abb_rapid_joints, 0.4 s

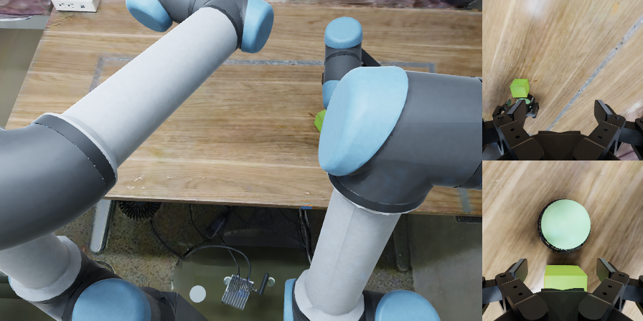R joints -186 -68 113 -139 -103 51, 556 -225 63, 4 -22 -97, -85 -53 9, 85. L joints -207 -82 95 -120 -101 -149, 580 52 310, 17 -30 -94, 87 50 0, 85. Camera -46 26 914, 45 2 -89, 4 -100 0
T_ROB_R: MoveAbsJ [-185.6,-68.0,113.1,-138.8,-102.7,51.4], vmax, fine, tool0;
T_ROB_R: g_MoveTo 84.6;
T_ROB_L: MoveAbsJ [-206.9,-82.0,95.5,-120.5,-100.9,-148.5], vmax, fine, tool0;
T_ROB_L: g_MoveTo 84.6;

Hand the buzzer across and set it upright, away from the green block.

T_ROB_R: MoveAbsJ [-198.8,-62.1,99.4,-115.3,-83.3,39.3], vmax, fine, tool0;
T_ROB_L: g_MoveTo 85.0;
